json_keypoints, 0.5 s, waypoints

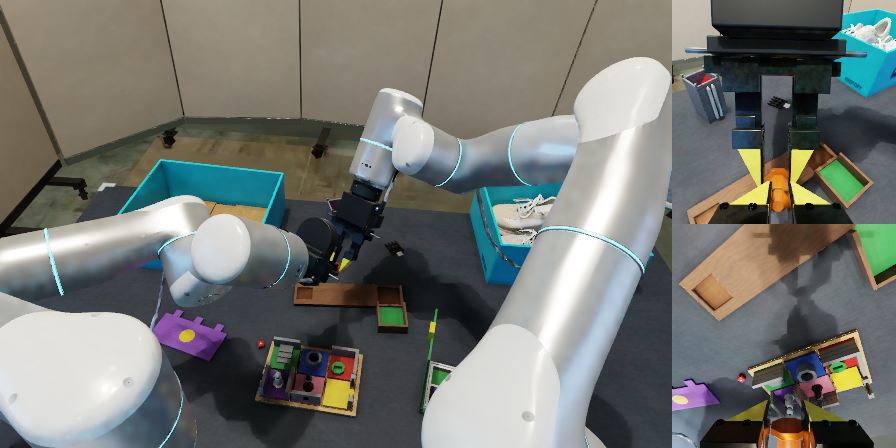R 707 19 182, -49 28 -82, -51 -86 1, 21. L 681 34 202, 64 -38 -67, -51 -86 0, 12. Camera 15 -3 911, 75 3 -66, 7 -100 4
{"right": {"points": [765.7, -15.5, 280.9, 717.4, 36.5, 182.0, 696.2, 0.8, 182.2]}, "left": {"points": [604.0, 80.1, 281.5, 672.8, 20.6, 201.6, 689.0, 47.9, 201.5]}}

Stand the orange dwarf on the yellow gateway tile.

{"right": {"points": [767.0, -16.5, 283.6, 722.6, 42.0, 184.6, 693.8, -6.7, 184.9]}, "left": {"points": [604.0, 80.1, 281.6, 674.4, 23.4, 201.6, 687.3, 45.1, 201.5]}}
